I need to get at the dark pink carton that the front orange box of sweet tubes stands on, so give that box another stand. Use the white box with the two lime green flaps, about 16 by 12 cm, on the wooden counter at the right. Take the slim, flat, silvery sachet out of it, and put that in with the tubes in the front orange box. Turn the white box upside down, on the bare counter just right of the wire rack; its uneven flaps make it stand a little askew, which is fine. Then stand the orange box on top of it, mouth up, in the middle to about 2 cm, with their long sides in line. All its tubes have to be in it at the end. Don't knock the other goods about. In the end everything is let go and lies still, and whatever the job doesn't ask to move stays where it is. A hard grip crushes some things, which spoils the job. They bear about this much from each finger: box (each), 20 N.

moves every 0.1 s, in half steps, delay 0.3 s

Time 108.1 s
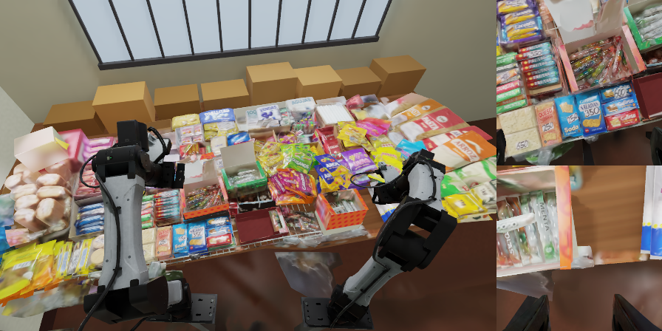C551 R618689358496597523599501512044 L440641352501586551600500498098

hold
hold
hold
hold
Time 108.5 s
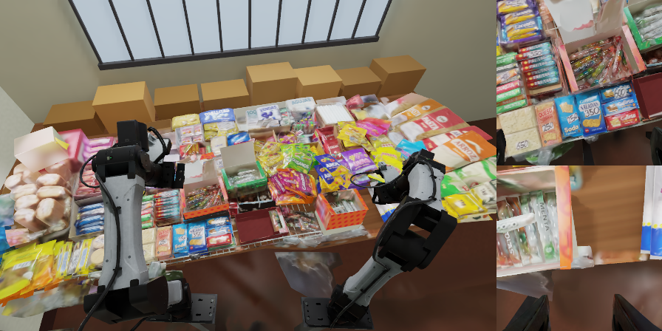C551 R618689358496597523599501512044 L440641352501586551600500498098

hold
hold
hold
hold
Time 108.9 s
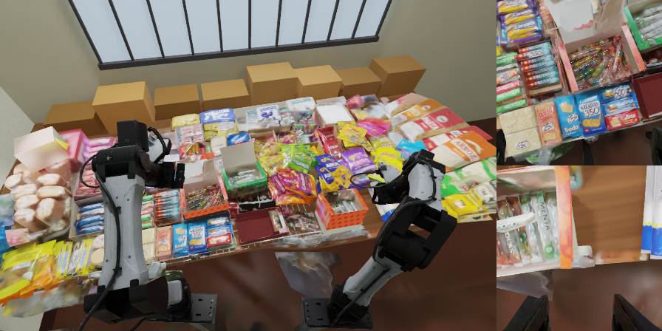C551 R618689358496597523599501512044 L440641352501586551600500498098

hold
hold
hold
hold
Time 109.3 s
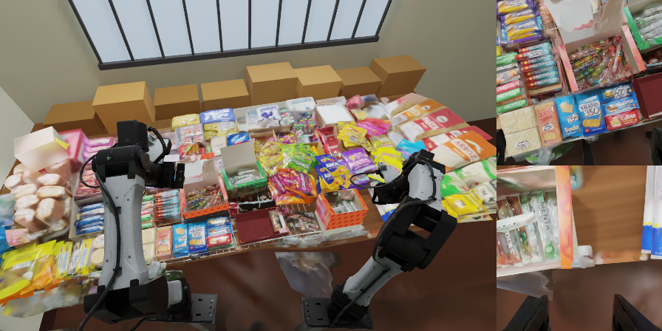C551 R618689358496597523599501512044 L440641352501586551600500498098

done
